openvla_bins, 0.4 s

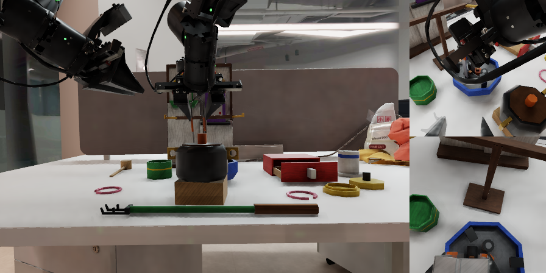R -15 -46 558, -5 68 73, 99 -3 10, 31. L -125 -83 440, 65 39 65, 70 1 -71, 28. Camera 118, -2 -100 -3

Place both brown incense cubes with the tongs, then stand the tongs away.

128 128 128 129 128 128 77 128 128 128 128 128 128 83
